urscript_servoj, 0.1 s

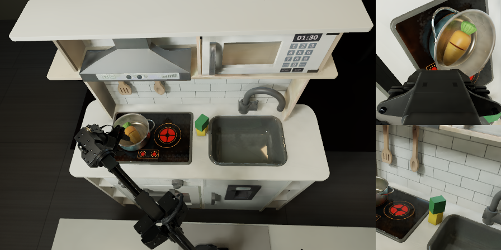R joints 45 21 -26 -22 93 -21, 312 231 147, 28 -24 -93, 85 -39 36, 31. Camera 0 -1 797, 49 5 -87, -1 -100 -7
servoj([0.7899, 0.3673, -0.4502, -0.3856, 1.6277, -0.3600])
rq_move(98)

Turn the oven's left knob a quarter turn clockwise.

servoj([0.8789, 0.3020, -0.3406, -0.4921, 1.6097, -0.4039])
rq_move(100)
